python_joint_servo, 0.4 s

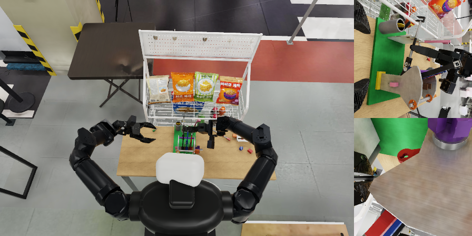R joints 98 -142 -66 -70 45 -30 -24, 517 -36 114, 18 86 -48, -20 51 84, 8. L joints 88 133 37 -73 78 -33 -48, 475 142 138, 5 -88 -47, -100 -6 0, 79. Camera -112 20 1347, 50 -1 -86, 0 -100 1
right.servo_j([1.718, -2.470, -1.149, -1.216, 0.792, -0.518, -0.427])
right.gripper.move(0.008)
left.servo_j([1.530, 2.315, 0.654, -1.281, 1.358, -0.578, -0.837])
left.gripper.move(0.079)

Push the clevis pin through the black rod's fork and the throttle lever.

right.servo_j([1.722, -2.445, -1.149, -1.265, 0.793, -0.491, -0.410])
right.gripper.move(0.000)
left.gripper.move(0.080)
